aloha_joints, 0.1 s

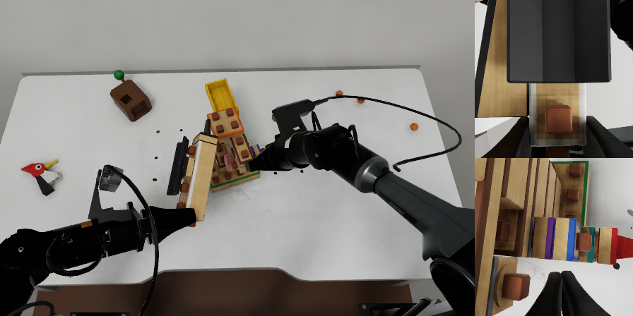R joints 33 98 -67 13 32 2, 340 -59 163, 38 38 -84, 41 -89 -22, 0. L joints -11 48 -33 -74 55 20, 166 92 302, 31 -89 -33, -20 -40 89, 31. Camera -1 4 850, 44 0 -90, -2 -100 -1
[-0.190, 0.836, -0.574, -1.294, 0.967, 0.351, 0.31, 0.584, 1.703, -1.166, 0.231, 0.555, 0.027, 0.00]

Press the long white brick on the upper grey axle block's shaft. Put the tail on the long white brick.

[-0.173, 0.880, -0.556, -1.331, 0.956, 0.215, 0.00, 0.584, 1.703, -1.166, 0.231, 0.555, 0.027, 0.00]
